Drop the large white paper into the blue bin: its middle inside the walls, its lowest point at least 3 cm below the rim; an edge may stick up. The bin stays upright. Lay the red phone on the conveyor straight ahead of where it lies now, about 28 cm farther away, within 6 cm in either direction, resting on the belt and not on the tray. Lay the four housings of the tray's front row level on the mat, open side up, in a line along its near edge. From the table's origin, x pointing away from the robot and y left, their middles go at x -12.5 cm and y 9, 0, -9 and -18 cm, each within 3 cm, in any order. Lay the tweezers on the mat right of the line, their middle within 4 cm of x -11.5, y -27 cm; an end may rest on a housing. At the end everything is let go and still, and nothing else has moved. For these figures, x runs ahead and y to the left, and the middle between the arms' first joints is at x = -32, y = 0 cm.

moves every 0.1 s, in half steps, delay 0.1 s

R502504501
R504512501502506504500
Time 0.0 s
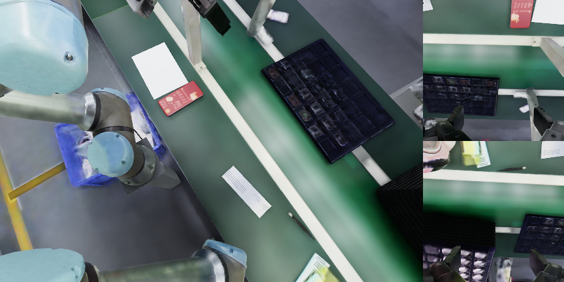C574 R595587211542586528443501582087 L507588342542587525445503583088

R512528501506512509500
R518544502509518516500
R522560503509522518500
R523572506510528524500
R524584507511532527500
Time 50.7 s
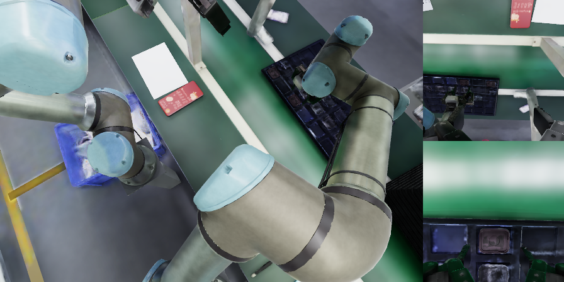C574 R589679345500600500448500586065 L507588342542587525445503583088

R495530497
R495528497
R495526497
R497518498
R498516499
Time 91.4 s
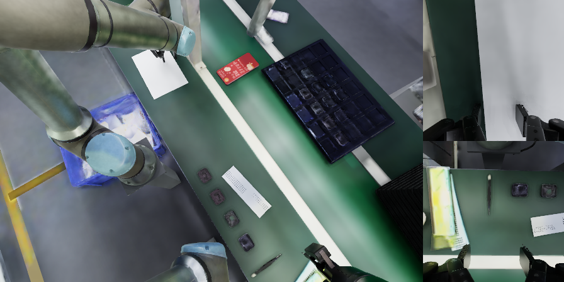C574 R569638210500600500445500584066 L457691395494600497410493457047

L490498493
L492498494
L493498496
L493498496
L492498494
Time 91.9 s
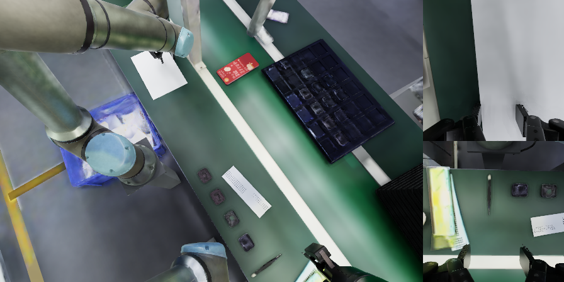C574 R569638210500600500445500584066 L456691393494600497410493457047

L493498496
L493498496
L493498496
L493498496
L495498497
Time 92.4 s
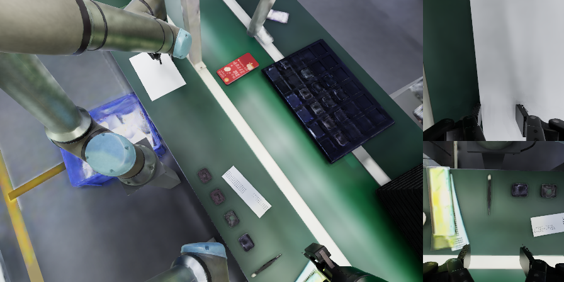C574 R569638210500600500445500584066 L454691392494600497410493457047

L495498497
L495498497
hold
L498498499
L497498498
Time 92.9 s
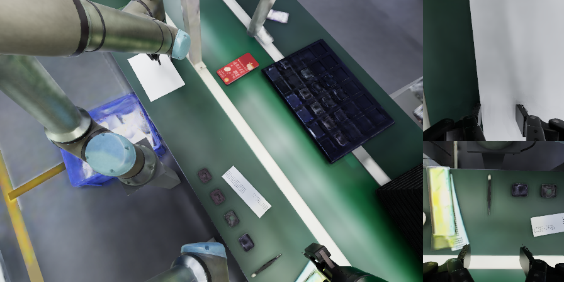C574 R569638210500600500445500584066 L453691391494600497410493457047

L495498497
L495500497
L497500498
L497498498
L495498497
L497498498
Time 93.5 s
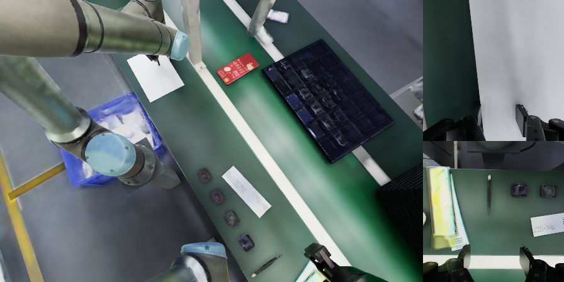C574 R569638210500600500445500584066 L452691391494600497410493457047

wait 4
L493500496
L490500490
L485500487
L485500487
L485500487
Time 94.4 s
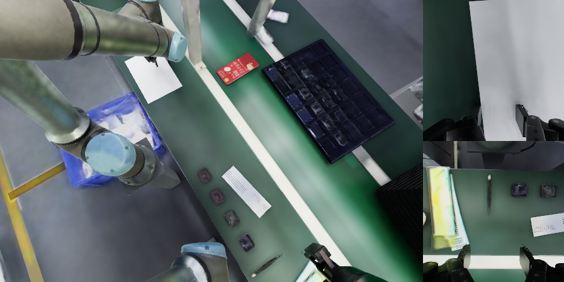C574 R569638210500600500445500584066 L450691389494600497410493457047

L485500487
L486500488
L485500487
L486500488
L485500487
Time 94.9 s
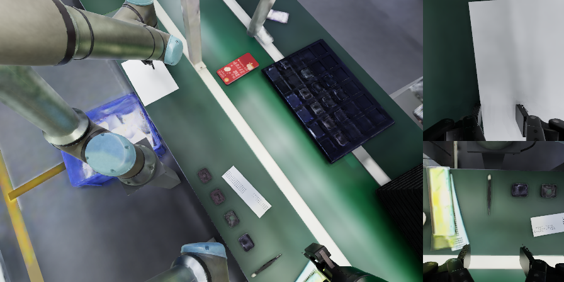C574 R569638210500600500445500584066 L446691386494600497410493457047

L485500487
L486500485
L486500485
L486500488
L485500487
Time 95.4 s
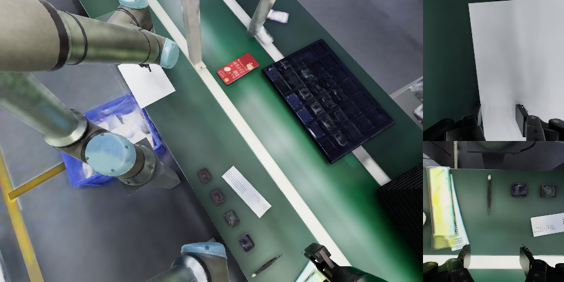C574 R569638210500600500445500584066 L443691383494600497410493457047

L485500487
L485500487
L485500487
L485500487
L486500485
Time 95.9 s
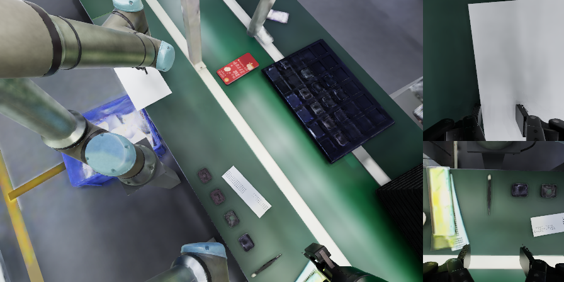C574 R569638210500600500445500584066 L440691380494600497410493457047

L485500487
L486500488
L491500492
L498500496
L500500500
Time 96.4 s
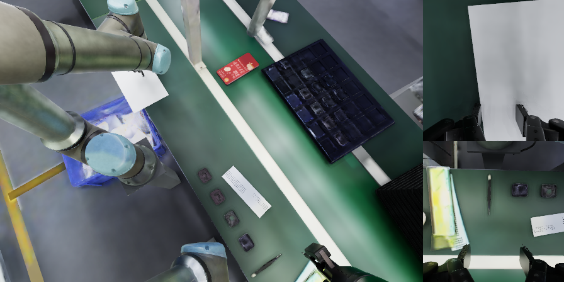C574 R569638210500600500445500584066 L437691377494600497410493457047

L502496504
L505494506
L504482505
L503474502
L502466501
L503466502
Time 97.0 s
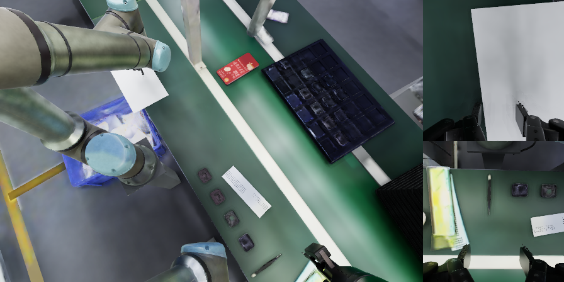C574 R569638210500600500445500584066 L437688378494600497410493457047

L503474502
L502486501
hold
hold
hold
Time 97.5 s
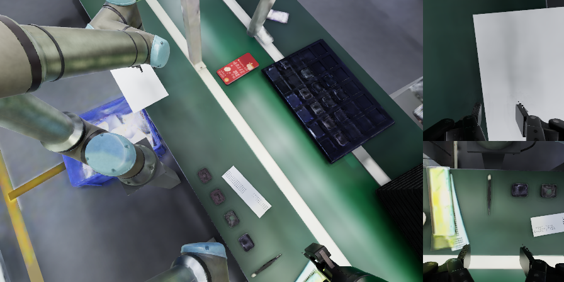C574 R569638210500600500445500584066 L437684378494600497410494457047

L497500498499500497500
L483504486497500491500
L464508471492500480500
L449512454488498468500
L443508445490498457500
L441502438496496449500
L443492437507496444500
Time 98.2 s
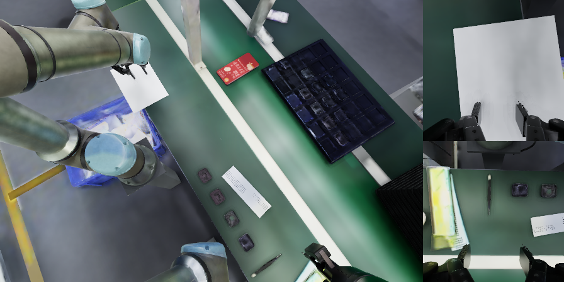C574 R569638210500600500445500584066 L428686369516598492411511457047

L444480443516492441500
L447468450527490443500
L448458460536488447500
L450452466542486456500
L452448475544486464500
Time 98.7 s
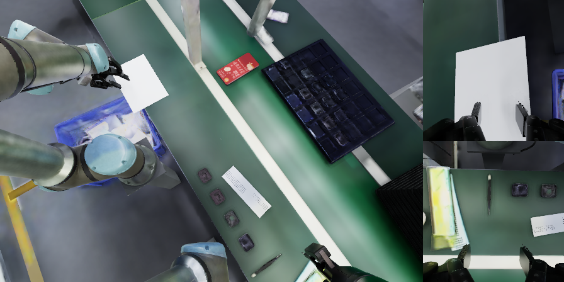C574 R569638210500600500445500584066 L416679358556582510428555458047

L455452477541484472500
L464460482532488481500
L476474489522490489500
L491488496509496497500
hold
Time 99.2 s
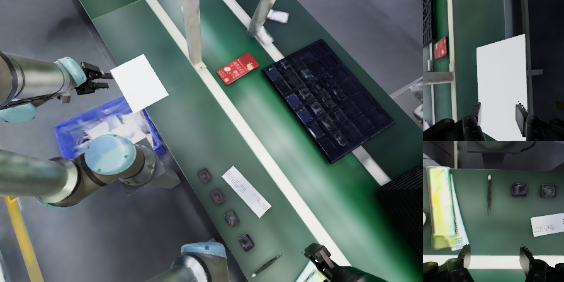C574 R569638210500600500445500584066 L408670354567565535443576469047

hold
hold
hold
L500514500
L502526501
L502534501
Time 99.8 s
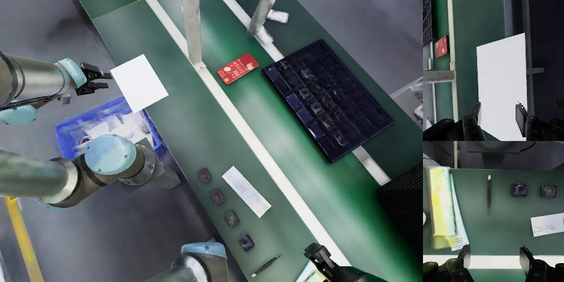C574 R569638210500600500445500584066 L408671354567565536443576469047

L503534499
L503534499
L503534499
L503532502
L502526501
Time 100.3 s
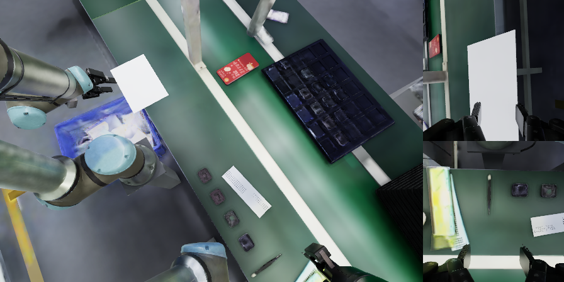C574 R569638210500600500445500584066 L408679354567565536443576469047

L505524503
L508522503
L511522505
L509520504
L508518506
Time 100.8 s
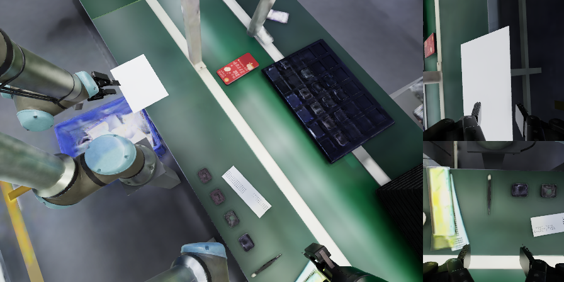C574 R569638210500600500445500584066 L410684355567565536443576469047

L507518504
L507516504
L506512502
L506510502
L507508504
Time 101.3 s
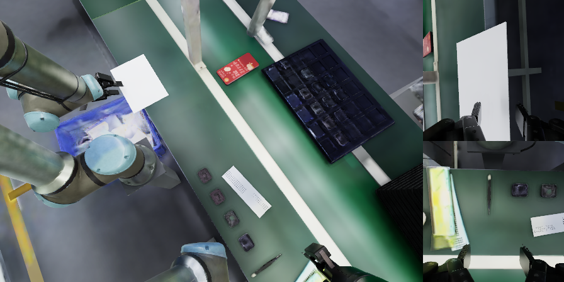C574 R569638210500600500445500584066 L411687356567565536443576469047

L507508504
L507508504
L506508502
L506506502
L506506502
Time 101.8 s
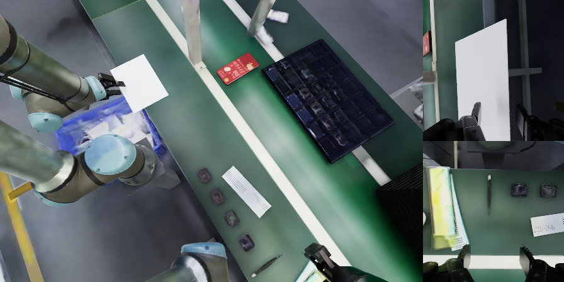C574 R569638210500600500445500584066 L412689357567565536443576469047

L505506503
L503506502
L503504502
L503504502
L504504501
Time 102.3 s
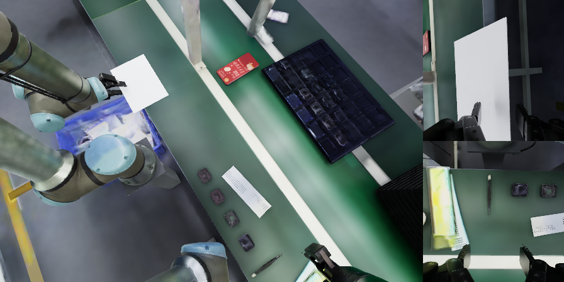C574 R569638210500600500445500584066 L413690358567565536443576469047

L504506501
L504506501
L505506503
L503504502
L503504502
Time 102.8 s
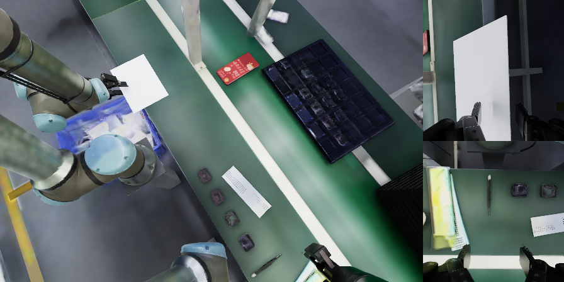C574 R569638210500600500445500584066 L414691358567565536443576469047

L503504502
L504502501500500500460
L503502499500500500460
L501502498498500499460
L500500500498500499470
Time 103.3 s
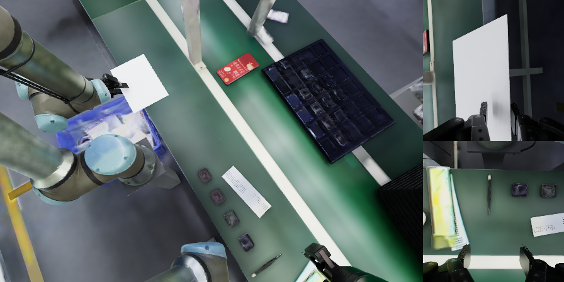C574 R569638210500600500445500584066 L414691358567565536443576469023

L500500500500500500485
L497500501500500500487
L497500501500500500487
L498502499500500500487
hold
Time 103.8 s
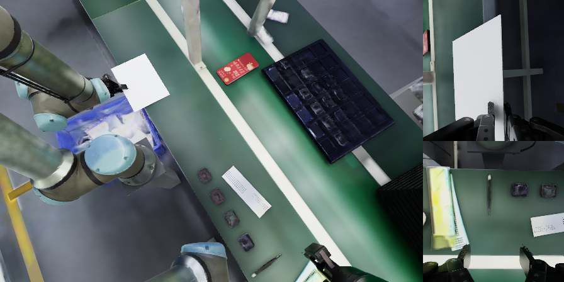C574 R569638210500600500445500584066 L414691358567565536443576469013

hold
hold
hold
hold
hold
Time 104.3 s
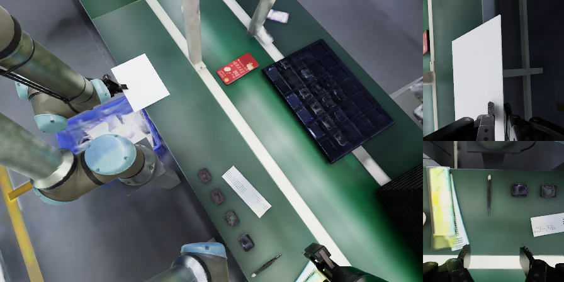C574 R569638210500600500445500584066 L414691358567565536443576469013

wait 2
L502488501
L503476502
L503470502
L503468502
L502468504500500500489
L502464504500500500489
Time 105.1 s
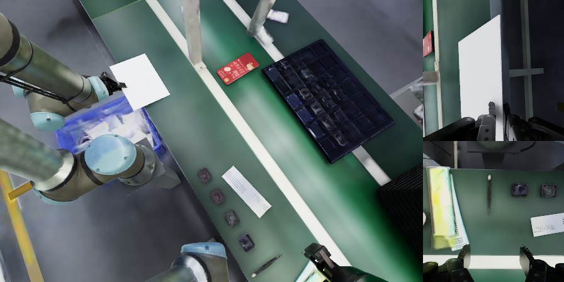C574 R569638210500600500445500584066 L415687358567565536443576469011

L501470503500500500490
L501470503501500498491
L499468504501500498492
L499464504
L498462503
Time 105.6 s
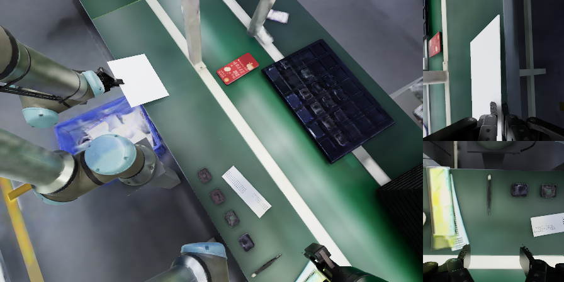C574 R569638210500600500445500584066 L415680359567565536443576469007

L499464502502500501494
L498464503502500501494
L499464502500500500495
L498470503
L499470502
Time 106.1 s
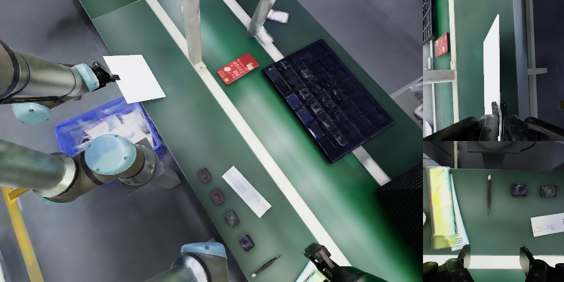C574 R569638210500600500445500584066 L414672359567565536443576468004

L498468503
L499462502
L498462503
L499464502
L498464503
